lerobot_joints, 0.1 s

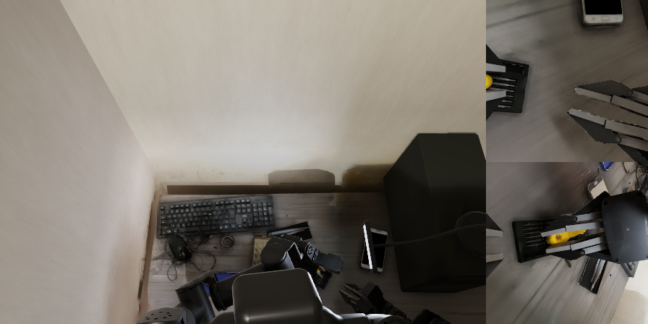R joints 81 -54 -15 -125 -21 -7 8, 142 -278 63, 55 49 -67, 67 -74 0, 16. L joints -23 1 -71 -94 -40 43 -74, 212 -203 44, -24 -44 -87, -88 48 0, 19. Camera 8 44 1336, 44 -2 -90, -7 -100 -2
{"right_j1.pos": 80.7, "right_j2.pos": -54.0, "right_j3.pos": -14.7, "right_j4.pos": -124.7, "right_j5.pos": -21.5, "right_j6.pos": -7.4, "right_j7.pos": 7.7, "right_grip.pos": 15, "left_j1.pos": -23.1, "left_j2.pos": 0.7, "left_j3.pos": -71.0, "left_j4.pos": -93.6, "left_j5.pos": -39.6, "left_j6.pos": 42.5, "left_j7.pos": -74.0, "left_grip.pos": 18}

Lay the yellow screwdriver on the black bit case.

{"right_j1.pos": 80.7, "right_j2.pos": -54.0, "right_j3.pos": -14.7, "right_j4.pos": -124.7, "right_j5.pos": -21.5, "right_j6.pos": -7.4, "right_j7.pos": 7.7, "right_grip.pos": 15, "left_j1.pos": -25.2, "left_j2.pos": 0.6, "left_j3.pos": -73.7, "left_j4.pos": -91.8, "left_j5.pos": -35.3, "left_j6.pos": 43.4, "left_j7.pos": -70.3, "left_grip.pos": 5}
